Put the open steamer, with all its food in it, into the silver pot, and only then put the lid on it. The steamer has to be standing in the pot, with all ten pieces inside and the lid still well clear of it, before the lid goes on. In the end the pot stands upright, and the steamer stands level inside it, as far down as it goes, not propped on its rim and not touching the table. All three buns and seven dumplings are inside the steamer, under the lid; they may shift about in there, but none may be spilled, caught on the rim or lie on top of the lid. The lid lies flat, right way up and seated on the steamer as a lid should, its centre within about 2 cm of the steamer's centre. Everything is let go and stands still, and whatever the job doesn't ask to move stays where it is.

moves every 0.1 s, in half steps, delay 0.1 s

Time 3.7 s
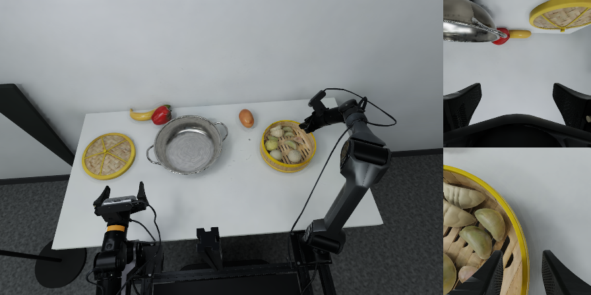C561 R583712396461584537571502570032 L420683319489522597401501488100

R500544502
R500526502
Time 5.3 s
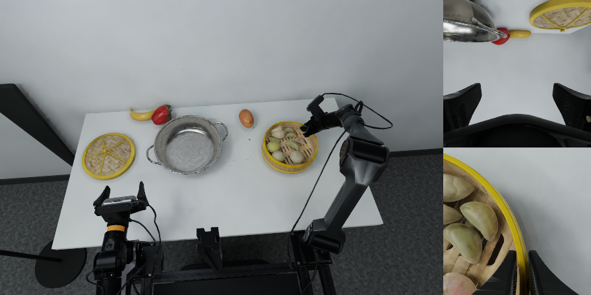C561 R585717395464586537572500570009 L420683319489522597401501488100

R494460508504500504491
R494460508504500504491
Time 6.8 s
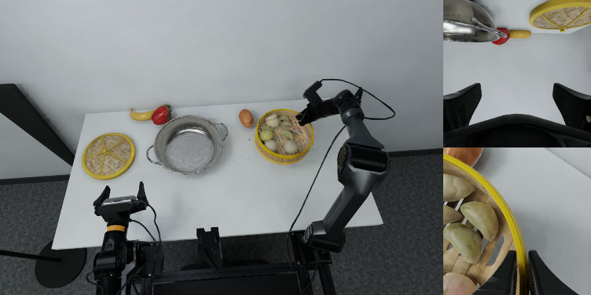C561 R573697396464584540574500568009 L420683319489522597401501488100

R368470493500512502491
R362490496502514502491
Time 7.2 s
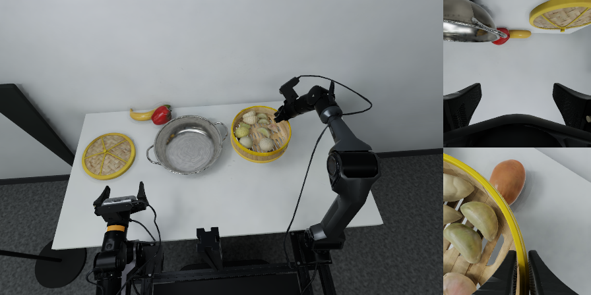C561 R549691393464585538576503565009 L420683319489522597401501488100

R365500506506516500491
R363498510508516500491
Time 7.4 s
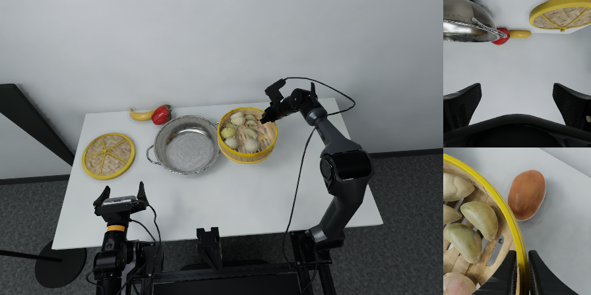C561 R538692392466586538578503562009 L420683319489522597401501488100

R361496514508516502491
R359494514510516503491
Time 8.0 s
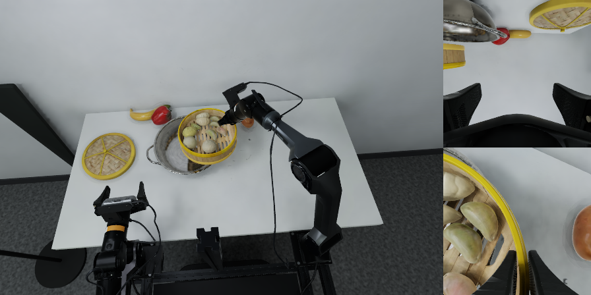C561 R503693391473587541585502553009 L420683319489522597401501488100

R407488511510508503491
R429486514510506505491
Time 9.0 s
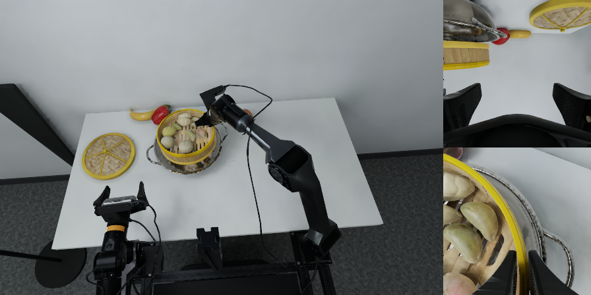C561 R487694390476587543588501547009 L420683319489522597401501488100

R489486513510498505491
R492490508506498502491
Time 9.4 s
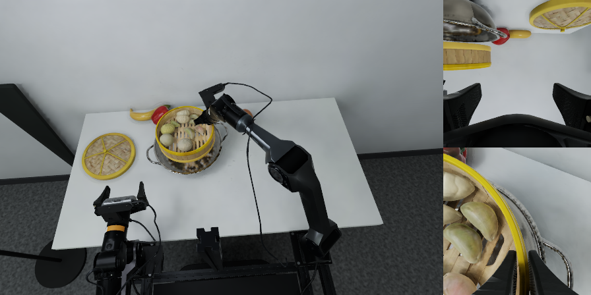C561 R486692392475585546588501548009 L420683319489522597401501488100

hold
hold
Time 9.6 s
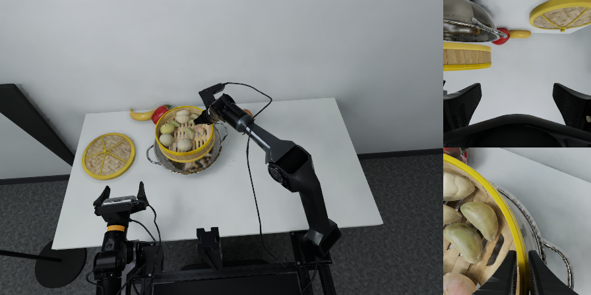C561 R485692392474585546588501548009 L420683319489522597401501488100

hold
R500526498
R500550496502500500491
R502574496
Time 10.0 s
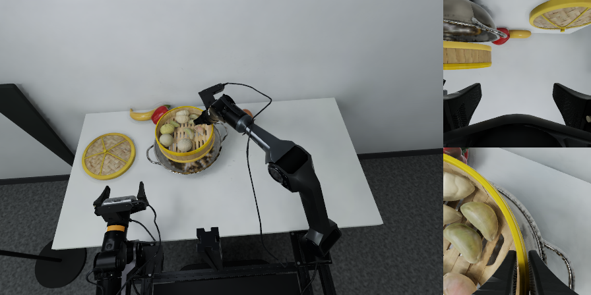C561 R485694392474585546588500548009 L420683319489522597401501488100

R504582494
R502570498
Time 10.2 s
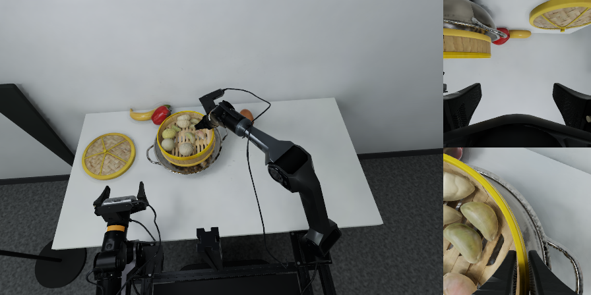C561 R486701391474585546587500549009 L420683319489522597401501488100

R502560500
R502548500
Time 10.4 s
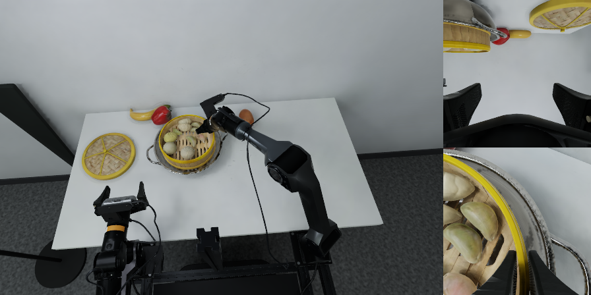C561 R486706391474585547587499549009 L420683319489522597401501488100

R502540500
R502530500
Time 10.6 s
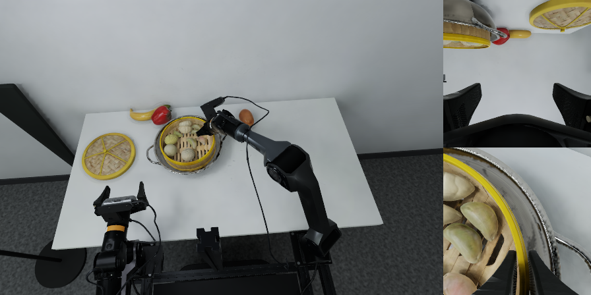C561 R486710391474584547587500549009 L420683319489522597401501488100

R504526498
R504518498
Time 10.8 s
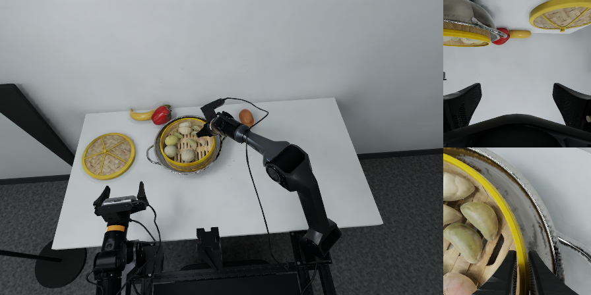C561 R486711391474584547587500549009 L420683319489522597401501488100

R504514498
R504510498
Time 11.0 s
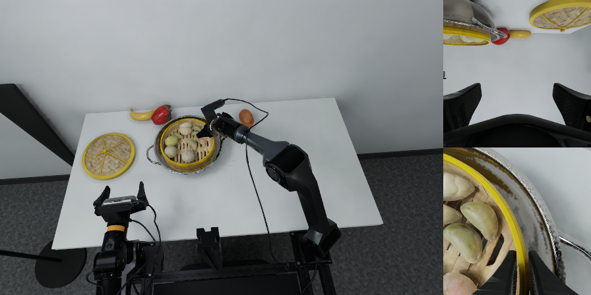C561 R486712391474584547587500549009 L420683319489522597401501488100

R504508498
R504510498
R504510498
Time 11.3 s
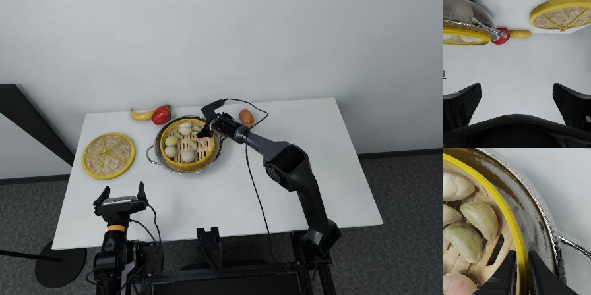C561 R486712391474584547587500549009 L420683319489522597401501488100

R504508498
R504506498
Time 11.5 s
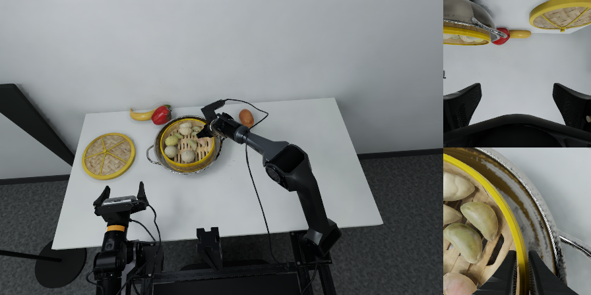C561 R486713391474584547588500548009 L420683319489522597401501488100

R502504500
hold
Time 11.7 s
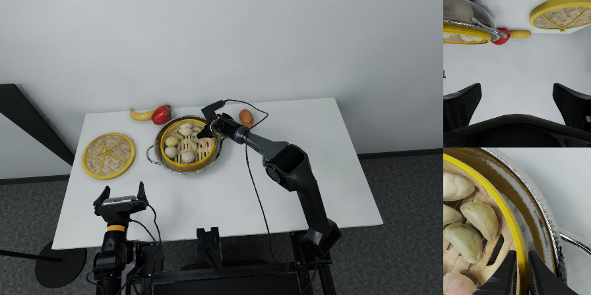C561 R486713391474585547588500548009 L420683319489522597401501488100

hold
hold
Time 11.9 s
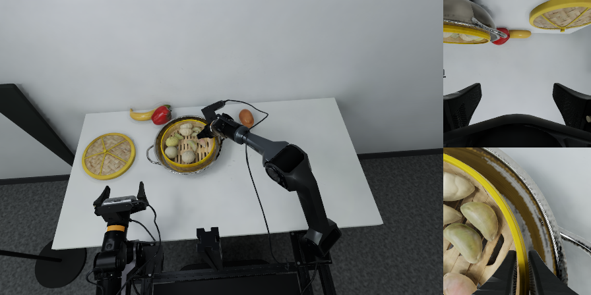C561 R486714390474585547588500548009 L420683319489522597401501488100

hold
R502504502 L496488506492496498460
R502508504 L489476513482494497460
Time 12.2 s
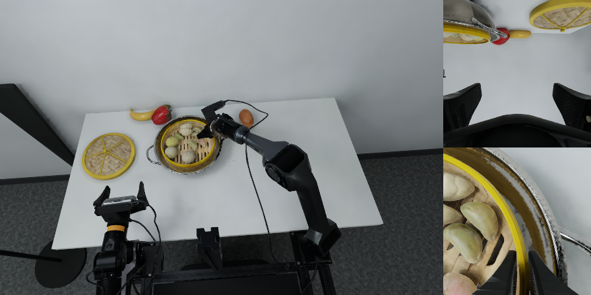C561 R486714390474585547588500548009 L420683319489523597401501488092

R500510502 L478458535468488494460
R500512500 L469448552460484492467
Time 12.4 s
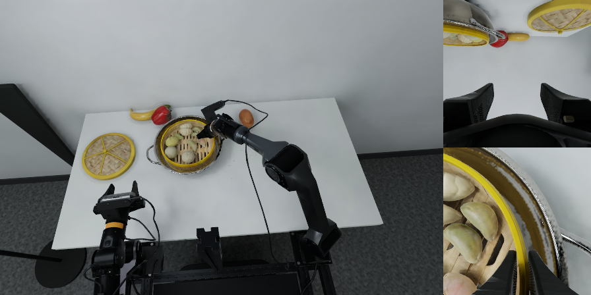C561 R486714391474584547588500548009 L419681320487529595401501486059

R502510500500500500514 L453454579453480487480
R502508500500500500512 L442466599447478485494
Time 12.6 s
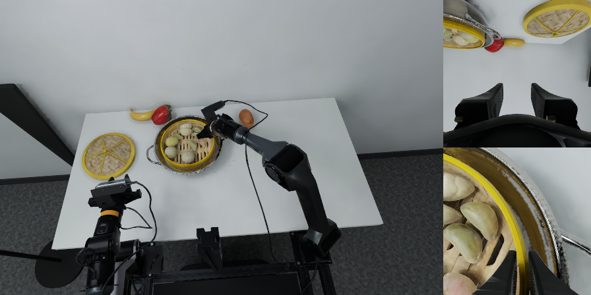C561 R485714391474584547588501548011 L417676325483540590402502481035

R506486496500498498508 L427492616447478483500
R515474487496498494500 L421514626447478483500
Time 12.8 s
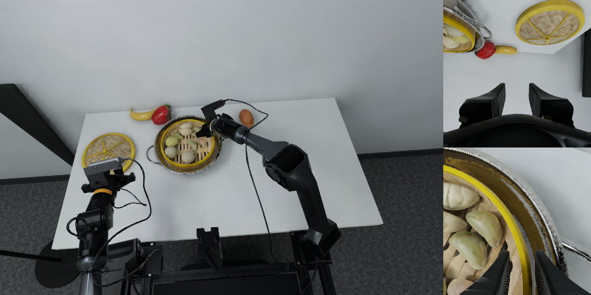C561 R484712392471582549588503547020 L411673333479554581403502474032

R525446475496496492500 L415544621451478481500
R534428464496494492500 L413562615453478481500
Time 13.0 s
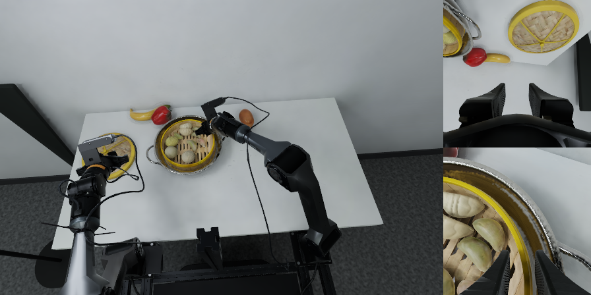C561 R484707392470580551588504547020 L405675344478567571405502468032

R551416445500492496500 L410584601457480482500
R566416428504488498500 L409596591459480484500
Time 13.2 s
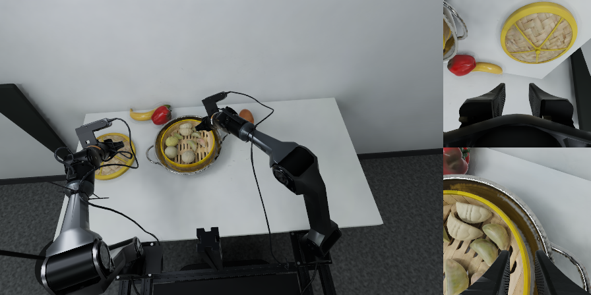C561 R485696390467578553588505547020 L397681353478578559408502462032

R579426414506488500500 L416602573465482484500
R583428415510488503500 L424602560467484484500
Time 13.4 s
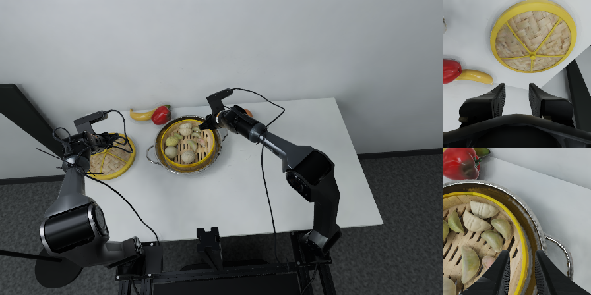C561 R490686384464576554587506549020 L390689361479585548410502457032

R587438409512488503500 L440588541475488489500
R590448405514488503500 L452574529480490491500
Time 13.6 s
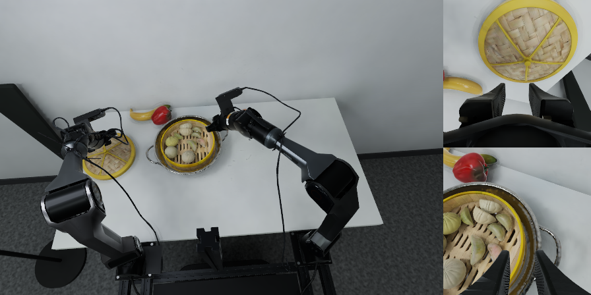C561 R496676378459571557585507552020 L384698366481590539412501453032

R592464397516488503500 L465556518486492493500
R596474393518490505500 L471546512488492493500
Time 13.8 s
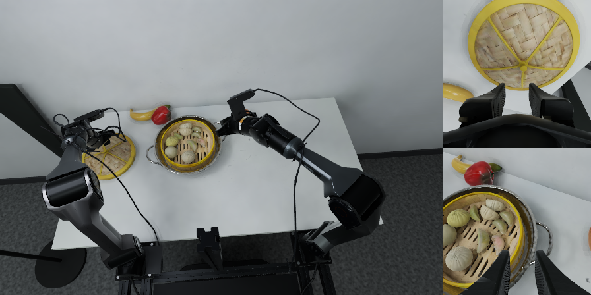C561 R503669370455565560584508554020 L380704368482592534413501451032

R598492389520490505500 L482528507492494496500
R599504387520492505500 L490512503496496498500
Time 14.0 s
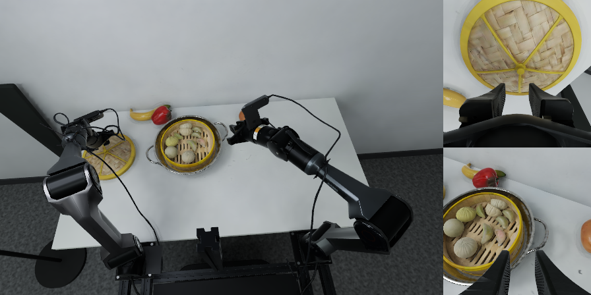C561 R511663361450558564582508557020 L378708369483593531414501450032

R590522395520494503500 L496504500
R580534404518494501500
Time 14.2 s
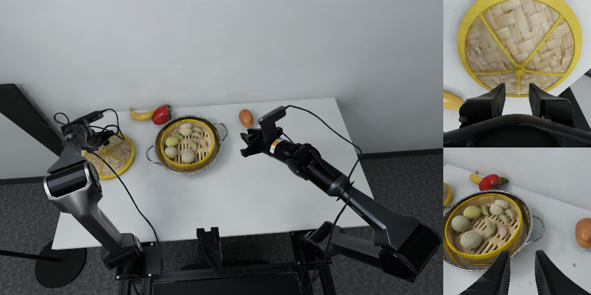C561 R519660351446551567581508558020 L378709369483594530414501449032

R564544424514496499500
R554550439510496497500
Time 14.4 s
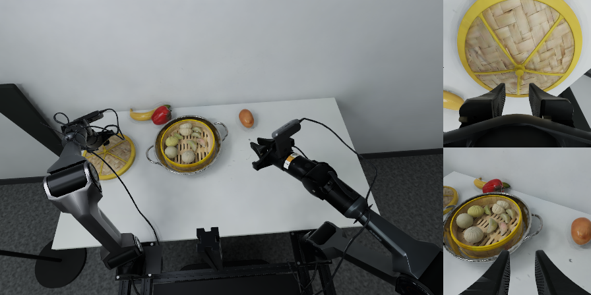C561 R525660343444544570580507560020 L378709369483594530414501449032

R541550454506498494500
R532550464504498492500
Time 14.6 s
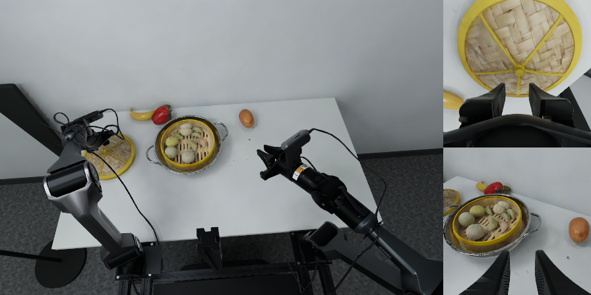C561 R529661338442539572580506560020 L378709369483594530414501449032

R519544479501498490500
R511540491497498488500
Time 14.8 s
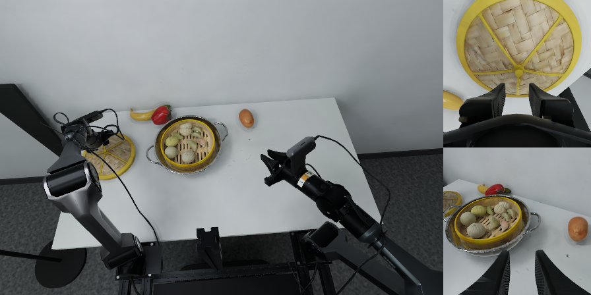C561 R532662335442535573580506560020 L377709369483594530414501448032

R504534498497498488500
R504536500495498488500
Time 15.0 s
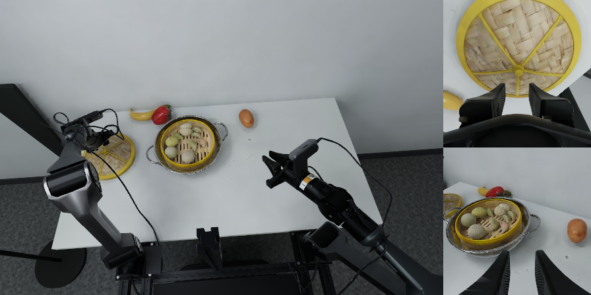C561 R532662334441534574579506560020 L377709369483594530414501448032

R504536498495498488500
R504538498493498486500
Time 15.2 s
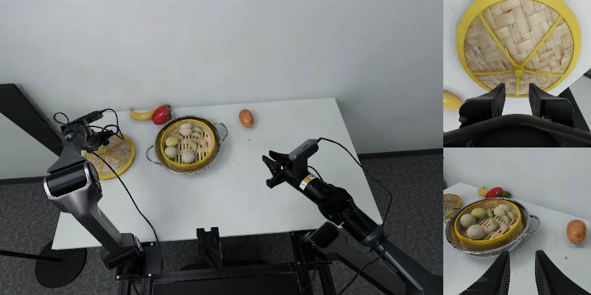C561 R532662335442534574579505561020 L377709369483594530414501448032

R502532498493498488500
R500526498494498492500
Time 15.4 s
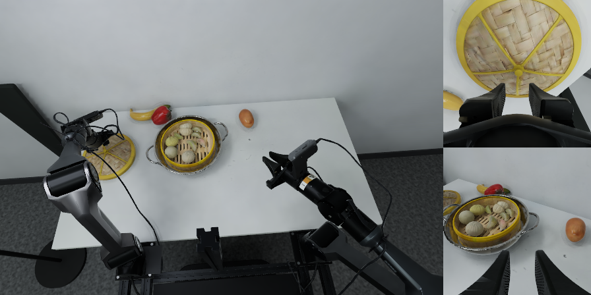C561 R532664334442535574579503561020 L377709369483594530414501448032

R500520500494500494500
R500512500
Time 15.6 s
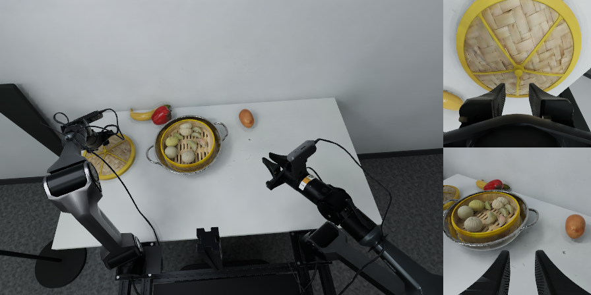C561 R533665334442537573579502561020 L377709369483594530414501448032

R500504500
hold
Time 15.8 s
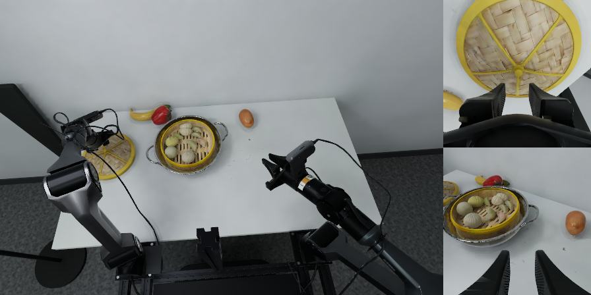C561 R533667334443539572579502561020 L377709369483594530414501448032

hold
R498496500
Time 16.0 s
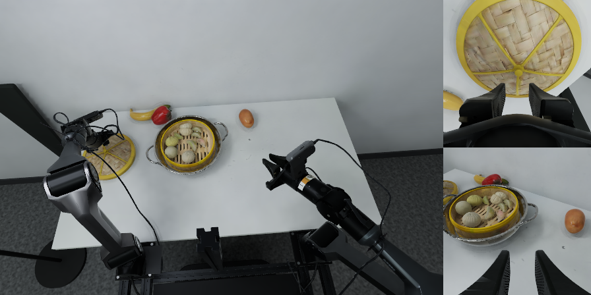C561 R533667334444539573580503561020 L377709369483594530414501448032

R498496500
R498496500
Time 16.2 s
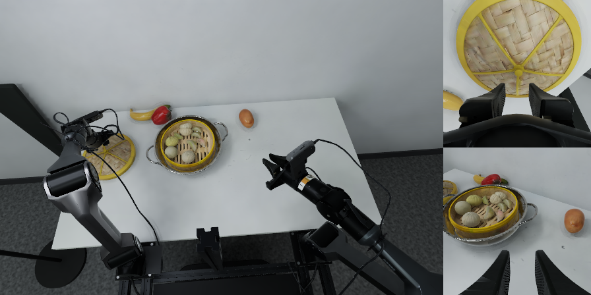C561 R533667335444539573580503560020 L377709369483594530414501448032

hold
hold
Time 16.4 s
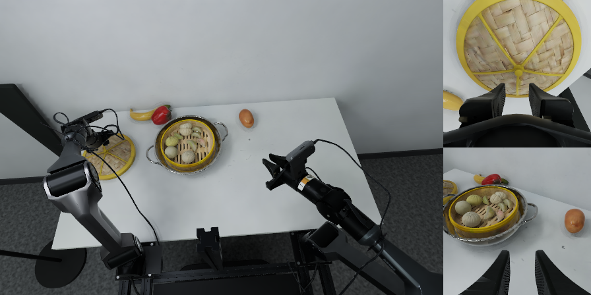C561 R533667334444539573580503561020 L377709369483594530414501448032

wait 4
L496522500
L494544498
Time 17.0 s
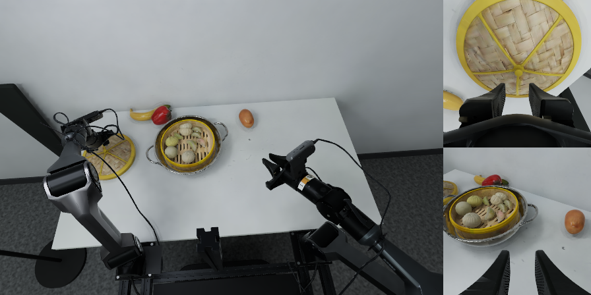C561 R533666334443539573580503561020 L377709369483594530414501448032

L494556498
L498560496
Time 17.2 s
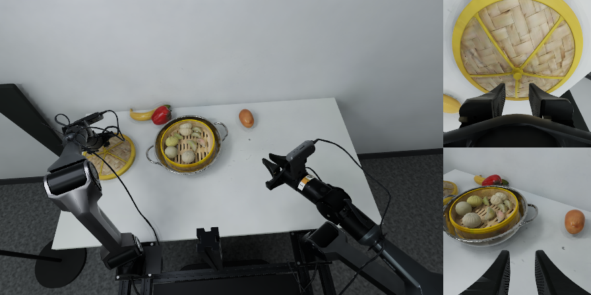C561 R533666334443539573580503561020 L377712369483594529415501448032

L500550498
L500540500
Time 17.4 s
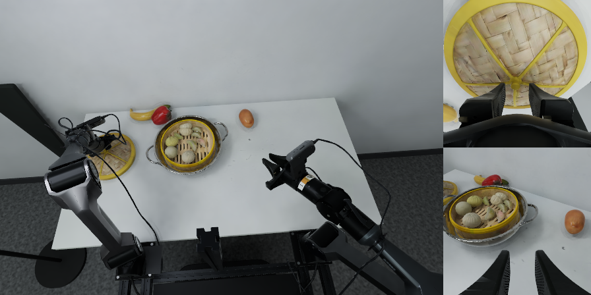C561 R533666334443539573580503561020 L376717368483594529415501448032

L502524502
L502512502
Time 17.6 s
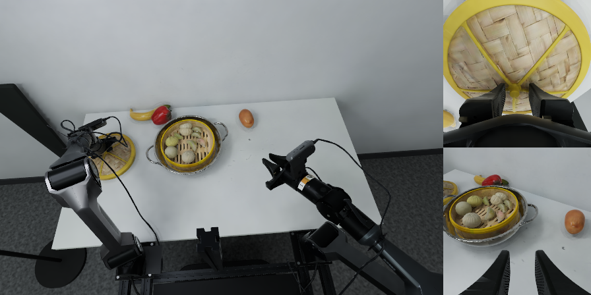C561 R533666334443539573580503561020 L376720369482594529415500448032

L504514498
L506514496
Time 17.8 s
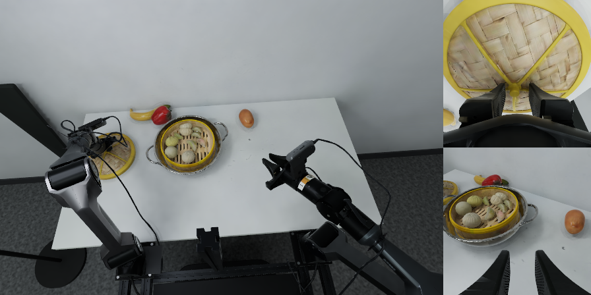C561 R533666334443539573580503561020 L376719369482594530415500448032

L506514496498502498468
L506514496498502498468
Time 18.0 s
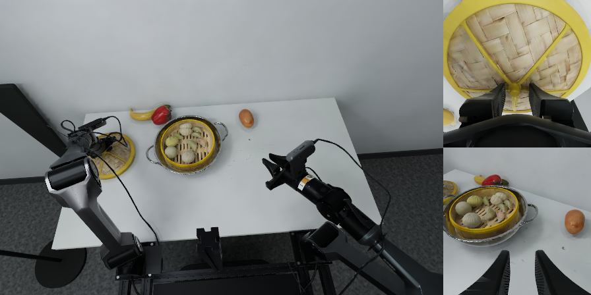C561 R533666334443539573580503561020 L376719369482593531415501448025

L504514494496502498483
L506516492494500498487
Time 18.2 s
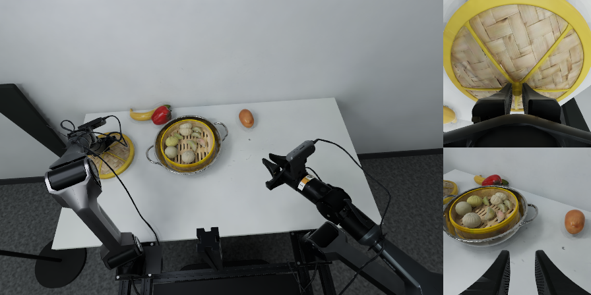C561 R533666334443539573580503561020 L376719370482593531414501448014

L506516492494500498487
L506516492496500498487
L506498492
L506480492
L506466492494500498490
L506452494
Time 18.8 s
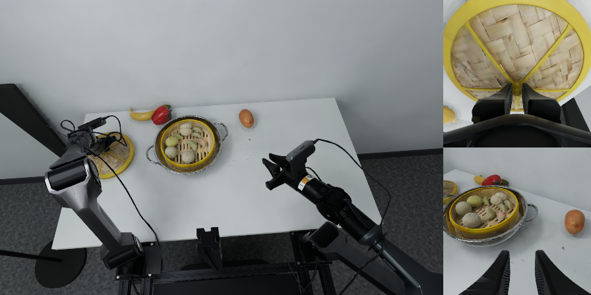C561 R533666334443539573580503561020 L376719370482593531414501448014

L504454498
L500462502
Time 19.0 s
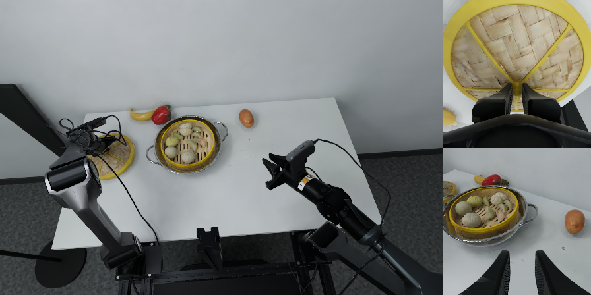C561 R533666334443539573580503561020 L377718368484595527414500448014

L495466510506500502490
L495466512508500504490
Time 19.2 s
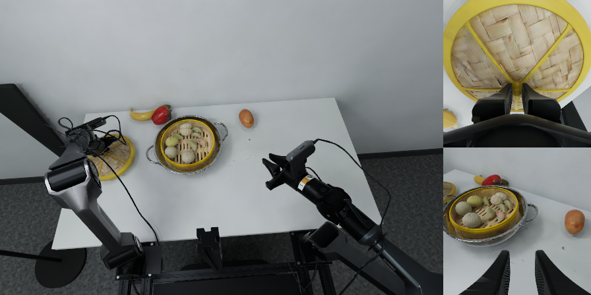C561 R533666334443539573580503561020 L377717367485595526414500448014

L495466512508500504490
L495466512508500504490
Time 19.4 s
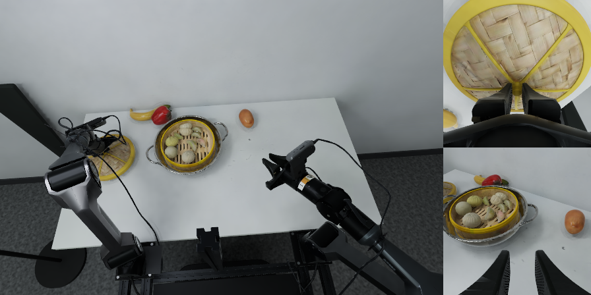C561 R533666334443539573580503561020 L377717367485595526414500448014

L495472510506500502490
L496482508
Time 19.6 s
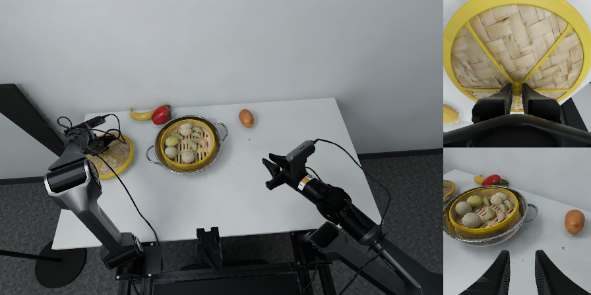C561 R533666334443539573580503561020 L377715368484595528414501448014

L498492504
L498496500
